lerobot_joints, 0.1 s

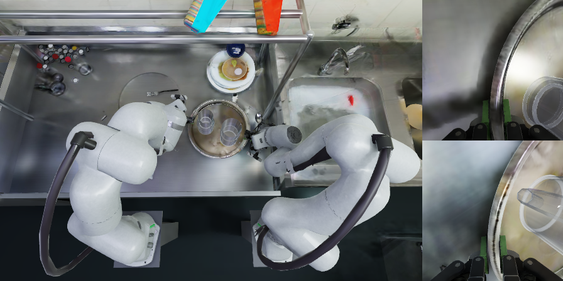R joints -43 33 29 -152 -53 195 -124, 436 -214 5, 26 40 -88, 31 83 46, 16. L joints -26 28 2 -128 -86 163 70, 530 87 18, 24 -41 -88, -23 -91 36, 16. Camera 46 -38 1140, 32 1 -95, 0 -100 -1
{"right_j1.pos": -43.3, "right_j2.pos": 33.2, "right_j3.pos": 28.8, "right_j4.pos": -151.9, "right_j5.pos": -52.7, "right_j6.pos": 195.4, "right_j7.pos": -124.1, "right_grip.pos": 18, "left_j1.pos": -25.7, "left_j2.pos": 27.9, "left_j3.pos": 2.4, "left_j4.pos": -127.6, "left_j5.pos": -85.7, "left_j6.pos": 162.8, "left_j7.pos": 69.5, "left_grip.pos": 18}

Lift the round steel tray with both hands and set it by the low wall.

{"right_j1.pos": -42.1, "right_j2.pos": 33.0, "right_j3.pos": 28.3, "right_j4.pos": -152.1, "right_j5.pos": -52.6, "right_j6.pos": 196.3, "right_j7.pos": -123.7, "right_grip.pos": 0, "left_j1.pos": -26.0, "left_j2.pos": 28.0, "left_j3.pos": 2.4, "left_j4.pos": -127.6, "left_j5.pos": -84.9, "left_j6.pos": 163.3, "left_j7.pos": 68.9, "left_grip.pos": 0}
